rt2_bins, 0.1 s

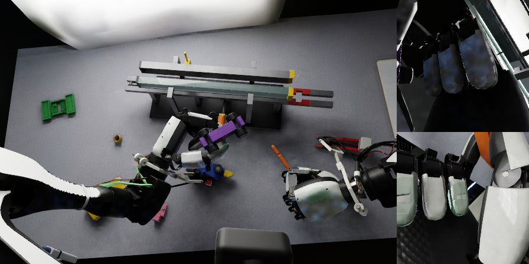R 271 -113 47, 0 0 -100, 58 -82 0, 14, tips 48 92 67, 50 53 72, 23 76 8, 36 74 -7, 49 74 -22. L 322 53 190, 4 -86 50, 100 5 0, 10, tips 27 -96 61, 26 -60 64, 13 -81 3, 28 -79 -10, 44 -78 -23. Camera 142 22 852, 28 12 -95, 7 -99 -11

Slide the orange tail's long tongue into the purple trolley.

0 128 125 135 129 133 123 255 128 128 128 128 128 128 128 128 128 128 128 128 128 128 128 126 127 129 125 137 120 255 128 128 128 128 128 128 128 128 128 128 128 128 128 128 128
